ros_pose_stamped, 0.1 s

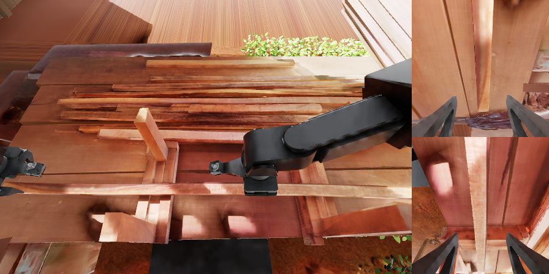R 365 -103 162, 3 -20 -98, 100 -3 3, 62. L 362 502 147, 2 8 -100, -100 2 -1, 62. Base. Camera 219 27 618, 50 0 -86, 1 -100 0
right_pose: {position: {x: 0.3648, y: -0.1032, z: 0.1620}, orientation: {x: 0.715, y: 0.692, z: -0.061, w: 0.082}}
right_gripper: {position: 0.0617}
left_pose: {position: {x: 0.3621, y: 0.5022, z: 0.1474}, orientation: {x: -0.698, y: 0.715, z: 0.021, w: 0.033}}
left_gripper: {position: 0.0624}
base: {forward: 0.0000, left: 0.0000, turn_left: 0.000}

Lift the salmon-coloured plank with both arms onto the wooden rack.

right_pose: {position: {x: 0.3632, y: -0.1021, z: 0.1622}, orientation: {x: 0.713, y: 0.693, z: -0.061, w: 0.081}}
right_gripper: {position: 0.0625}
left_pose: {position: {x: 0.3614, y: 0.5043, z: 0.1487}, orientation: {x: -0.701, y: 0.712, z: 0.021, w: 0.034}}
left_gripper: {position: 0.0629}
